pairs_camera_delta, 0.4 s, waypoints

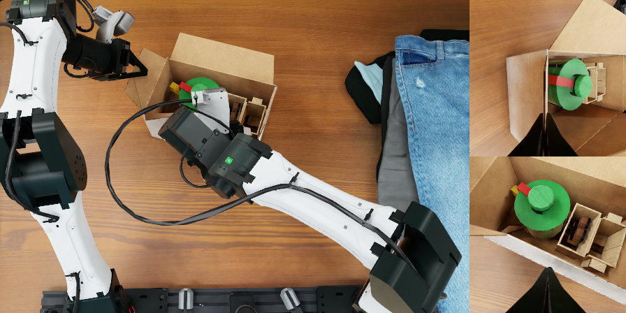R -44 -50 762, -12 -36 92, 99 -11 8, 0. L -190 -174 812, 66 12 74, 74 4 -67, 3. Camera 866, 2 -32 -95

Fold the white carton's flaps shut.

R: position x=+8 y=-45 z=+22 rotation rx=-2.7 ry=-1.3 rz=-1.7 grip=+1 | L: position x=-3 y=-1 z=-7 rotation rx=+0.7 ry=-1.3 rz=+0.5 grip=-3
